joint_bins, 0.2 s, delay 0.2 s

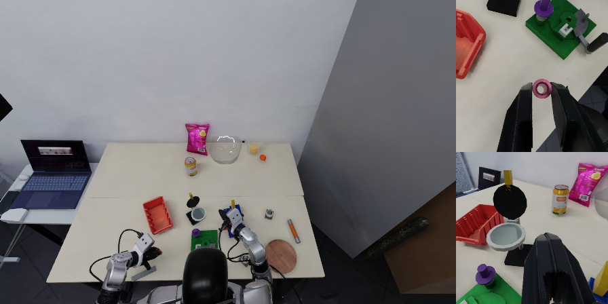R joints -29 -15 -1 -43 27 67 16, 329 -29 194, 73 66 -15, 67 -74 -3, 0. L joints 28 66 52 -37 -48 60 -60, 190 224 137, 44 -56 -70, -70 -70 13, 16. Camera -107 -39 1089, 65 -2 -76, -2 -100 2

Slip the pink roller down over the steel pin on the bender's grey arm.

128 128 128 128 129 128 127 0 109 134 113 124 108 137 147 0
